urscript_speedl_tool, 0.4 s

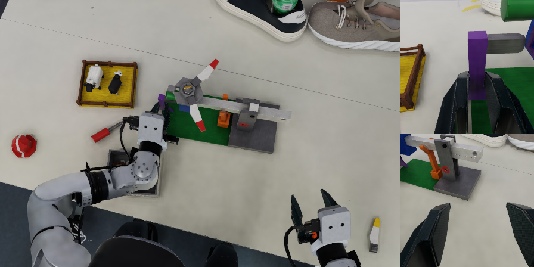R 206 796 117, -19 36 91, 98 1 20, 54. L -86 896 338, 19 20 96, 98 3 -20, 14. Camera 947, 0 96 29, 100 0 0

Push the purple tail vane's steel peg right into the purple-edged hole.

speedl(in_tool([0.000, 0.000, 0.000, 0.00, 0.00, 0.00]), a=5) # right
rq_move(86) # right
speedl(in_tool([0.003, 0.015, -0.011, 0.02, -0.09, -0.03]), a=5) # left
rq_move(255) # left
